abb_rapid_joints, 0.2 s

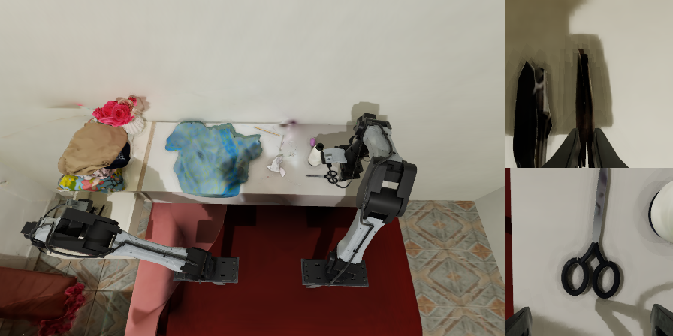R joints -12 112 85 -67 -11 -107, 345 -249 178, -4 21 -98, 100 8 -2, 78. L joints 81 145 106 -48 34 81, 169 663 60, 55 -5 -83, -4 -100 3, 11. Camera -106 47 1062, 46 2 -89, 3 -100 -1
T_ROB_R: MoveAbsJ [-12.1,112.4,84.8,-67.3,-11.5,-107.3], vmax, fine, tool0;
T_ROB_R: g_MoveTo 77.6;
T_ROB_L: MoveAbsJ [80.9,145.2,106.0,-48.1,33.5,81.4], vmax, fine, tool0;
T_ROB_L: g_MoveTo 10.7;

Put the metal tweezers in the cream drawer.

T_ROB_L: MoveAbsJ [81.8,148.0,105.8,-47.9,36.3,82.4], vmax, fine, tool0;
T_ROB_L: g_MoveTo 4.2;
